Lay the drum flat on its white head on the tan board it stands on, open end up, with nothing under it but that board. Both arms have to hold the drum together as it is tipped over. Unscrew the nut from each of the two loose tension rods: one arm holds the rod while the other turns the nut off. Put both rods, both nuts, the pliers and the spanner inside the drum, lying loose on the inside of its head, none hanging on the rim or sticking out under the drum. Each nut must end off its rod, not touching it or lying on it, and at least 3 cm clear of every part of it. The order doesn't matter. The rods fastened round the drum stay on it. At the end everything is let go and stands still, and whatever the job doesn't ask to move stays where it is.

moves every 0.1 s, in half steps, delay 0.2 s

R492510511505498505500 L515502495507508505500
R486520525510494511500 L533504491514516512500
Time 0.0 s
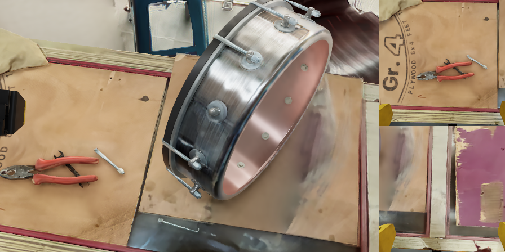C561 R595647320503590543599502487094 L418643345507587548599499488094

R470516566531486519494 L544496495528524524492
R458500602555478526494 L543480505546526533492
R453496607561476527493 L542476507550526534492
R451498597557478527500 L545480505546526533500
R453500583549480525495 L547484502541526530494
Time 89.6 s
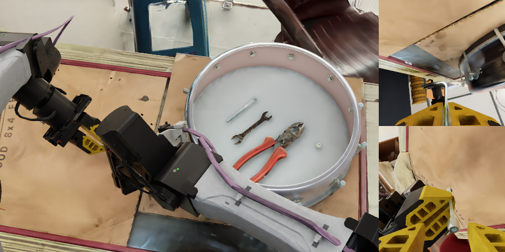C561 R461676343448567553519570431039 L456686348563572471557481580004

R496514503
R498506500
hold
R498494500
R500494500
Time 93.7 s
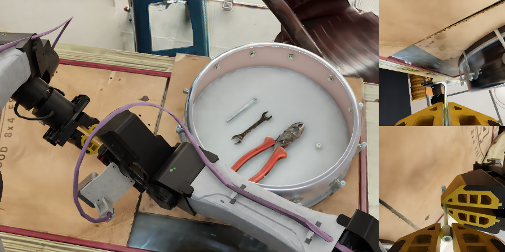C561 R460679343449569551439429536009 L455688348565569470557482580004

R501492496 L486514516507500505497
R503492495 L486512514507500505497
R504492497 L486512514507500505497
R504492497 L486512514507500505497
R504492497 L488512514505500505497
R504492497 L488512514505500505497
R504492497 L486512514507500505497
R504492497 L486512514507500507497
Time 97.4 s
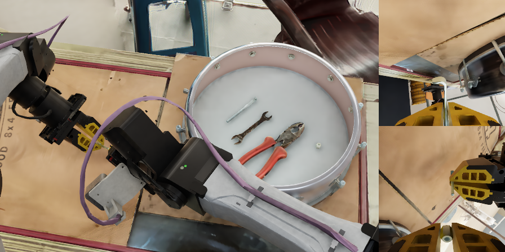C561 R467672339455573551437433539010 L452690351563572472557481580004

R636516500475558494500 L552456532555548513497
R653536504468564491500 L558450535563552514497
R654540501466568491500 L558450547569550513497
R650532500467570495500 L559454553573550512497
R649530496467570495500 L566462558575550512497
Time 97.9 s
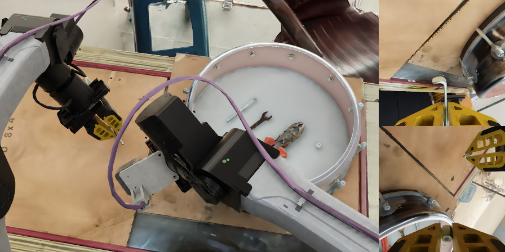C561 R487668339470578554452438562010 L462683355552582477576467556004

R649528494467570495500 L571466563577550512497
R649528492467570495500 L580470568577550510497
R648530490467570495500 L585472571579550510497
R648530486466568493500 L591474572579550510497
R645528484466568493500 L595480574577550510497
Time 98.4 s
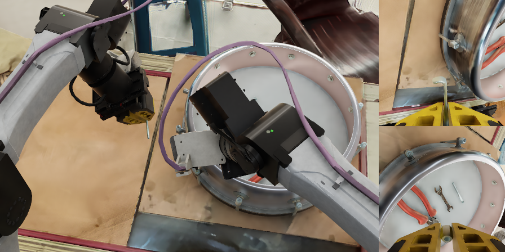C561 R514672343492588547485452587010 L477678360542590494590459514004

R641528483465566494500 L599482575576548508497
R637526484465566496500 L602488579576548508497
R632526491467566497500 L604496580574548508497
R625530496467564497500 L608498580574548508497
R609532498469558497500 L610498575574550508497
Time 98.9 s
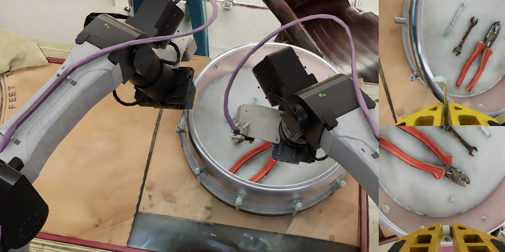C561 R542676346511594531526467591010 L495674365540590516588466468004

R595530501471552499500 L611498569572552509497
R571524499478540500500 L601520563559550513497
R552518498482530501500 L594544558549546514497
R529512489486518500500 L571570553531532517497
R512510486486510500500 L554586548519522517497
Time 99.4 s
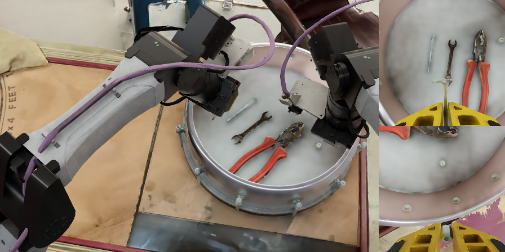C561 R563680351519597516557476579010 L514677370543586529573486433004

R503510483486504500500 L545588550511512516497
R499510484488502500500 L536588547507506515497
R499510484488500498500 L538582547506504511497
R501510484488500498500 L540580544506504509497
R502508488489500498500 L534570537505502505497
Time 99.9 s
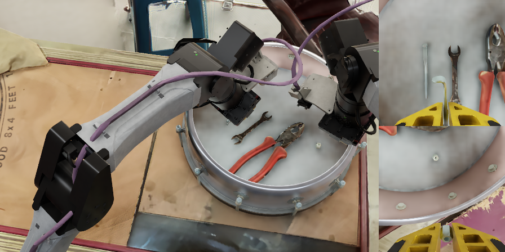C561 R566680351519597514562477575010 L522694375536590526565496424004

R500506490494500499500 L525560530505502505497
R499502494 L515552520505502505497
L516544522505502505497
L513532520507502503497
L513524520508502501497
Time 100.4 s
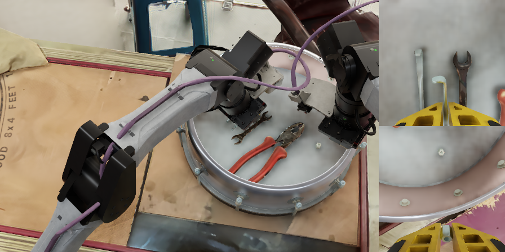C561 R566681349520598509562480576010 L525706377532592523564496423004

L511520516508500501497
L511518516508500501497
L511518516508500501497
L511518516508500501497
L511516516508502501497
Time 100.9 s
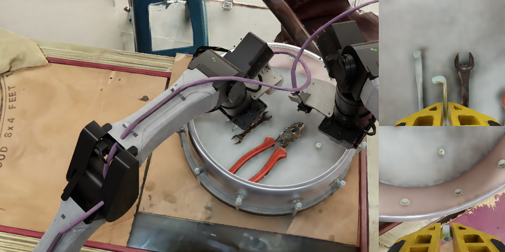C561 R566681349520598509562480576010 L525707378532592522564497423004

L510514513506502499497
L508506511
L506506509
L505506507
L503506506
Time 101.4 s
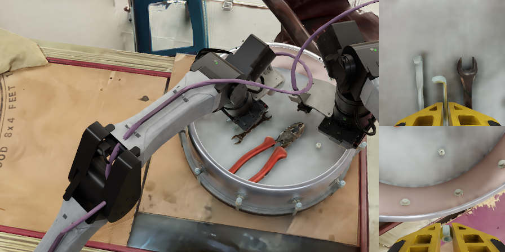C561 R566681349520598509562480576010 L526708379531592524564499423004

L501506504
L500508502
L500506502
L500508502
L498508500
L498506500
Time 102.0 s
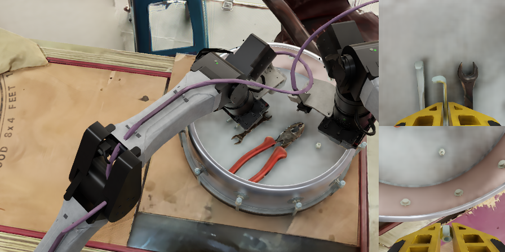C561 R566681349520598509562480576010 L527708380532591526563499423004

L498506498
L500506498
L500506498
L498506498
L498506498498500502514
L500506498498500502512
L497504496498500502509
L495478497
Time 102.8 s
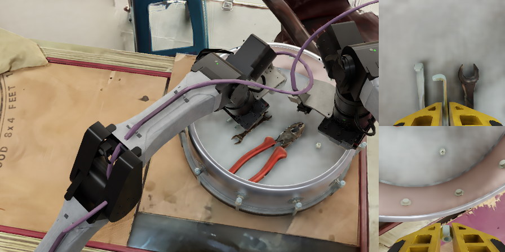C561 R566682349520598509562480576010 L527710380532591525563499423011

L495478497
L495480495
L502456502503500495500
L512432510509500490500
L510404511514500484500
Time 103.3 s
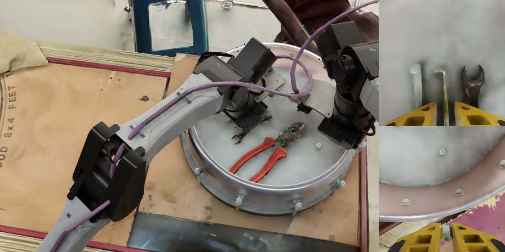C561 R566682349520598509562481576010 L527712380531592525563499423015

L507386507519500479500
L486388486519500479500
L478374477520500474500
R487502484482500503500 L467362469524500472500
R474504468464500504500 L462358468525500470500
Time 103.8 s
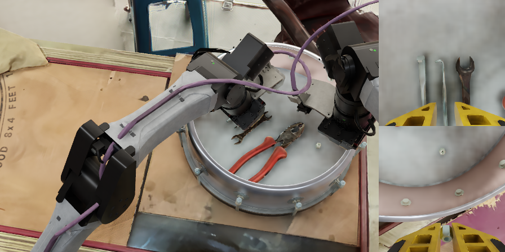C561 R566682349520598509562481576010 L525704378533590527563500423015

R455512497467500507500 L444370454522500472500
R443532525473500508500 L429380449516500475500
R449556535481500507500 L413396441511500480500
R459568533485500505500 L407406436507500483500
R475580530490502504500 L402416435506500487500
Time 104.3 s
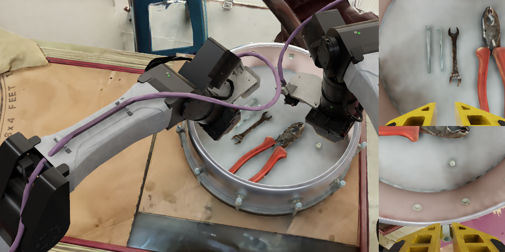C561 R559681352516599501561489578010 L511687366540586533564500423015

R482588539498502502500 L402424431504500489500
R494598523 L409432438507500491500
R501608504496502501500 L413440441505500491500
R507604483489502498500 L434450458507500491500
R507578481489502498500 L453460471507500493500
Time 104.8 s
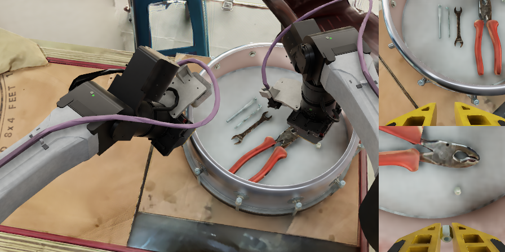C561 R555696356515599496562494579010 L490674354542583538566500425015

R505556491492502499500 L477474481503502493525
R504548497492500499500 L492486485501502494525
R502546500492500499500 L496490488499502494514
R505554495488500498500 L498490488501502494500
R505552493485500496500 L498486490501502494500
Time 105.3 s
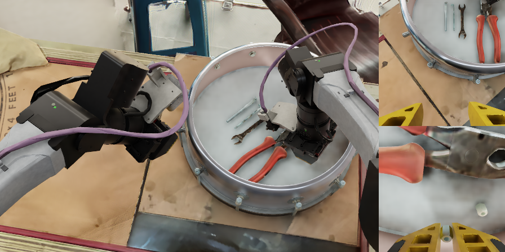C561 R555707352516598491562497579010 L483669350542581540567502426040

R505544491485500496500 L498486490501500494500
R505534493489500498500 L499484492501500492500
R505524495491500497500 L501484492501502492500
R505522495492500499500 L501484492501500494500
R505522493492500499500 L499488496
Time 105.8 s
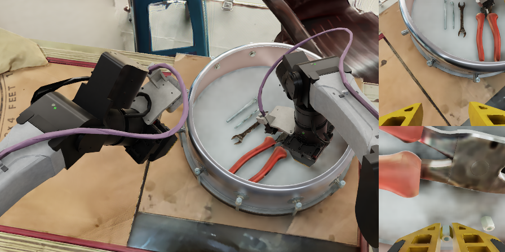C561 R555711352516598489562499579010 L483669350543581540567501426040

R505520493492500499500 L500494498
R505514495494500499500
R504508497
R502506498
R501506496
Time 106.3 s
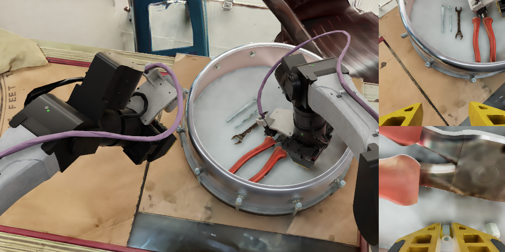C561 R555713352517598487562500579010 L483667349545580540567500425040

R501506496
R499506496
R499506496
R499506496
R502506498
R501506496
R501506496
R499506496498500500511
R500506498498500500511
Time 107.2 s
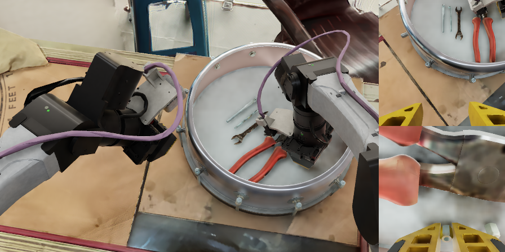C561 R555713352517598487562500579010 L483667349545580540567500426040

R502506498498500498508
R505506503
R505506503
R505506503
R510486496499500494500
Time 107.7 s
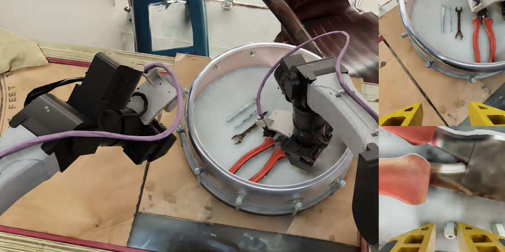C561 R555713351515598485562503579019 L483667349545580540567500426040

R514464488494500491500
R513424494504500489500
R513386504518500489500
R507346521539500492500
R500314535556502493500
R501298528568502495500
R505302517570502497500
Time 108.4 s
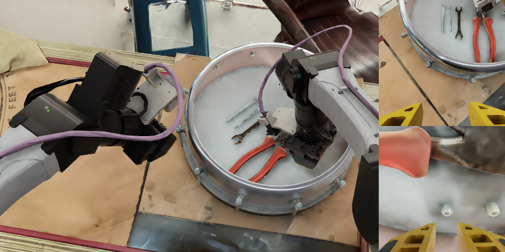C561 R556706350520597485561500579019 L483667349545580540567500426040

R527330479562504496511
R545358452552506496511
R552380435546506495513
R555386436546504497507
R543398452542504497507
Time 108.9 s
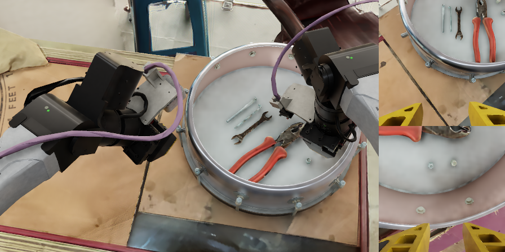C561 R559680346521597512560478577031 L483667349545580540567500426040

R537410468538504498500
R525432490532502499500
R518452499524502498500
R513460508522502498500
R512458510522504498500
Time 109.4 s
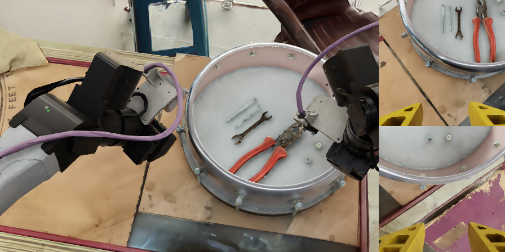C561 R565670335522595523560469574039 L483667349545580540567500426040

R512458510522504498500
R511458508522504498500
R509460507520504501500
R507468503516502501500
R505482503508502501500
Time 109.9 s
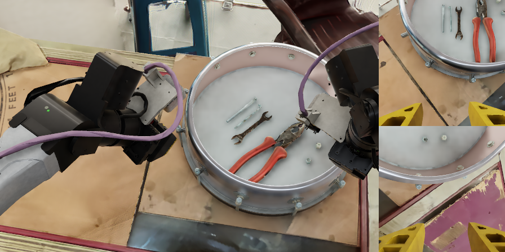C561 R565668336523594527559465572039 L483667349545580540567500426040

R501498504
R498504502
R498506502
R498506502
R498504502
R498504502
R498504502
hold
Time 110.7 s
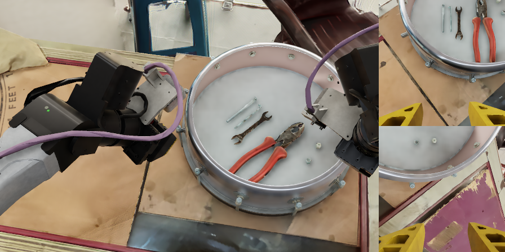C561 R566664336523592532560461570039 L483667349545580540567500426040

hold
hold
hold
hold
hold
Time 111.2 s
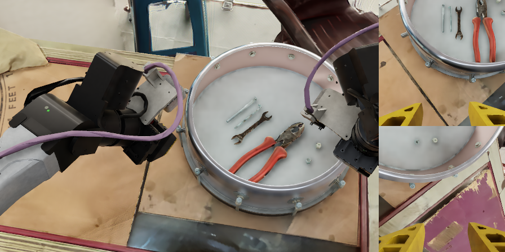C561 R566665337523592531560462570039 L483667349545580540567500426040

hold
hold
hold
hold
hold
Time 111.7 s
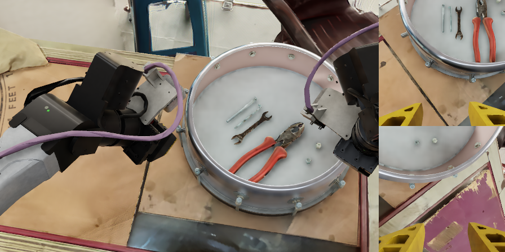C561 R566665337523592531560461570039 L483667349545580540567500426040

hold
hold
hold
